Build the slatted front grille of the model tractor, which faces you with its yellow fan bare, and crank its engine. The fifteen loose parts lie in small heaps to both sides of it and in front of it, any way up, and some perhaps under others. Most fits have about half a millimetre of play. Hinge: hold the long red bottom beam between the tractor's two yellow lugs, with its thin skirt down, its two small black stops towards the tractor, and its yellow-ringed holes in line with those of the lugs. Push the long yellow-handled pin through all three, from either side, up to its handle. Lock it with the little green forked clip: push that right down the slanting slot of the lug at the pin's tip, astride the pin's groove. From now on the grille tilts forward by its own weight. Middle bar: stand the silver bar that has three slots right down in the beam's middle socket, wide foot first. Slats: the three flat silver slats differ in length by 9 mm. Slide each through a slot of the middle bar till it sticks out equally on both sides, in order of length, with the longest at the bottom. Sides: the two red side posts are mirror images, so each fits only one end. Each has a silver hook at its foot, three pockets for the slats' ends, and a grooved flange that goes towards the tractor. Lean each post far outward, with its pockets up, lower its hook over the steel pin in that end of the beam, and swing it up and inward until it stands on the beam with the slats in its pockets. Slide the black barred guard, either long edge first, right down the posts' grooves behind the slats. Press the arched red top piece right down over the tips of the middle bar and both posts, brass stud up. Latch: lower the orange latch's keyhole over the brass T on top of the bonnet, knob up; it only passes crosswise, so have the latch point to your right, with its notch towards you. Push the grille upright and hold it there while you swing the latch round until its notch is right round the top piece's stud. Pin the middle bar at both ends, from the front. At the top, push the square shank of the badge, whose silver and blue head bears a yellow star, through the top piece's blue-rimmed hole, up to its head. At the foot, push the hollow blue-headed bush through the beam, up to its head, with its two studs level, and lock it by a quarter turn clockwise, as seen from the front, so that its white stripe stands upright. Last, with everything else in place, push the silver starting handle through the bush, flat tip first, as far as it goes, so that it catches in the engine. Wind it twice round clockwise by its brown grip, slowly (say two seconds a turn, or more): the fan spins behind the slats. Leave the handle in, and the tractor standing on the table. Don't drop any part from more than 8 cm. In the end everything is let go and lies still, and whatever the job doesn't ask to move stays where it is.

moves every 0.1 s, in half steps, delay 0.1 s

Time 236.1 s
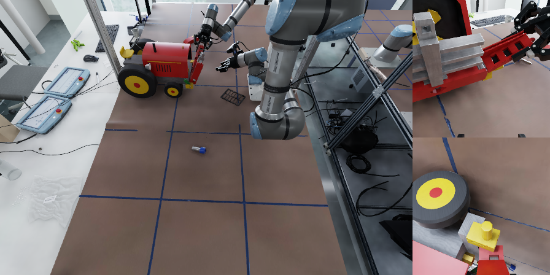C556 R485715564470551419592537489040 L516719533431557544554500584061

R502490494524510497490
R504488492526510497490
R504486490530512497490
R503486488534514496490
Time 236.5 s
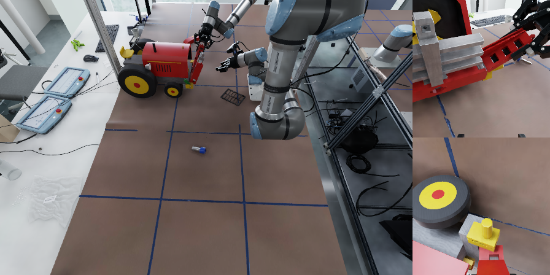C556 R485713563468559426592536489040 L516719533431557544554500584061

R505484488536516496490
R505484486540516498490
R505482484544518498490
R505484482546518496490
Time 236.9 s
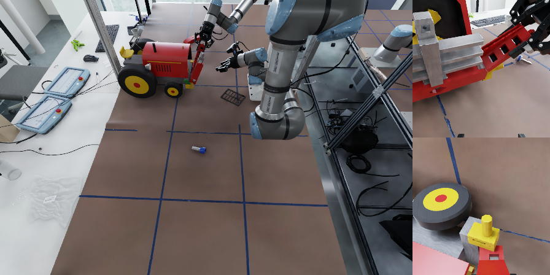C556 R485711561465570438592537489040 L516719533431557544554500584061

R505484480548518496490
R503488484538516496490
R500500500500500500490
R500500500500500500490
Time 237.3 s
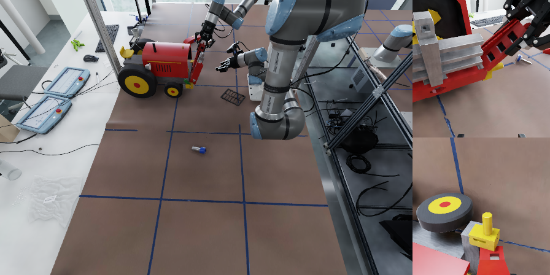C556 R486710559462580453592537489040 L516719533431557544554500584061

R500502502494498500490
hold
hold
hold
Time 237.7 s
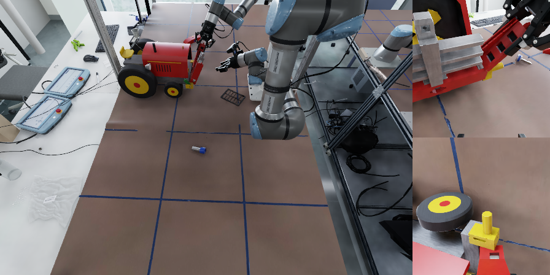C556 R486710559462578450592537489040 L516719533431557544554500584061

hold
R500498502504502500490
R502496500510504500490
R502494496516506499490
R502492492520508499490
R501492488526510499490
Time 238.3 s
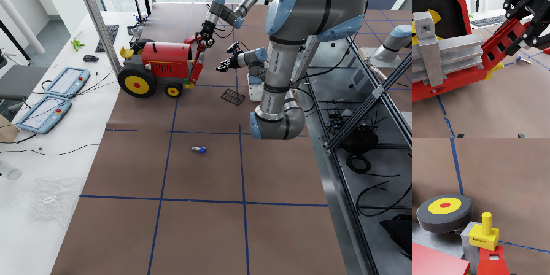C556 R486709558462580454592537488040 L516719533431557544554500584061

R503490486530512497490
R503490482536514496490
R503490480542516496490
R503490478544516496490
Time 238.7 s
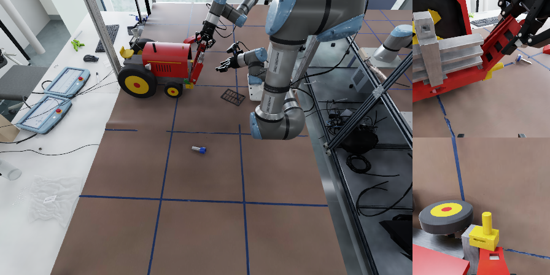C556 R486708556461586467592537488040 L516719533431557544554500584061

R503490476546518496490
R501492476546516496490
R501494478544516496490
R501496480540514496490
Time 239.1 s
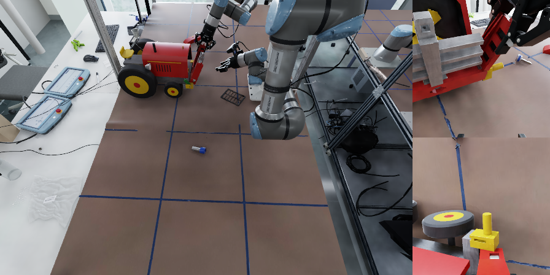C556 R486707553461591486592538489040 L516719533431557544554500584061

R501496482534514496490
R501498486530512499490
R501498488524510499490
R502500492518506499490
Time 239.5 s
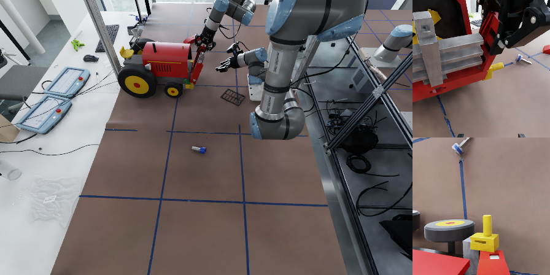C556 R486707551462592501592538489040 L516719533431557544554500584061

R500500496512504499490
R500500498506502500490
hold
hold
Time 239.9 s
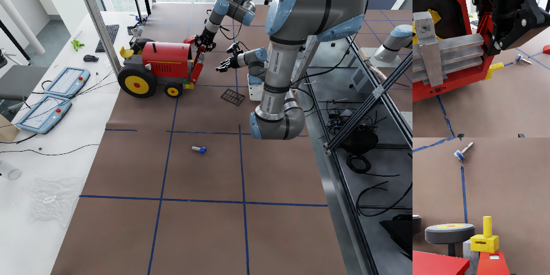C556 R486707550462592506592538489040 L516719533431557544554500584061

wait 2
R502500500504502502490
R502500498504502502490
R502500498508504502490
R502500496510504502490
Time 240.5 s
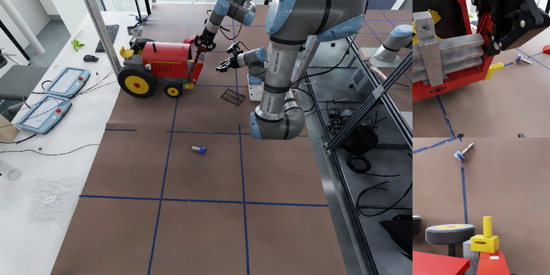C556 R486707550462592507591539489040 L516719533431557544554500584061

R502500496512504501490
R502500494512506499490
R500500494512504499490
R500500494512506499490
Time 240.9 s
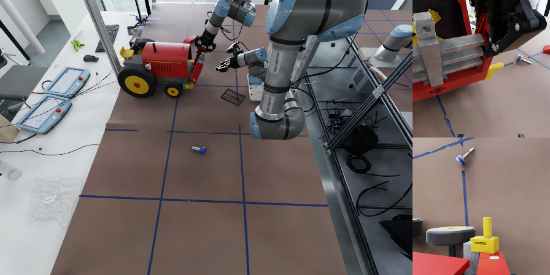C556 R486707549462592512591540489040 L516719533431557544554500584061

R500500494512504499490
R500500494512504499490
R500500494512504499490
R500500494510504500490
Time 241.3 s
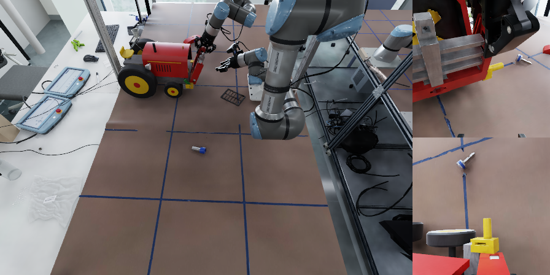C556 R486707549462591517591540489040 L516719533431557544554500584061

R500500494510504500490
R500502494512506499490
R500502494512506499490
R500502494512506499490
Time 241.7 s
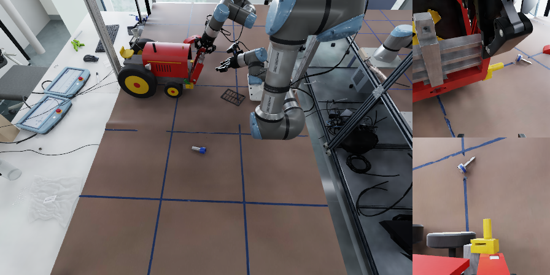C556 R486707548463590522591540489040 L516719533431557544554500584061

R500500494512504499490
R500500496508504500490
R500500498506502500490
hold
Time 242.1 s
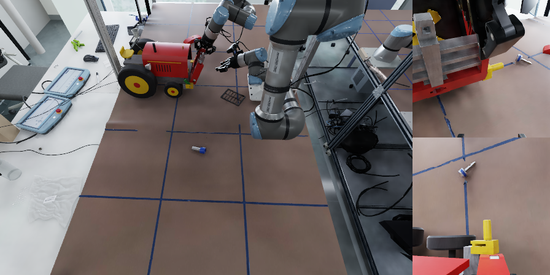C556 R486707547464589526591540489040 L516719533431557544554500584061

hold
hold
hold
hold
R500500500500500500514
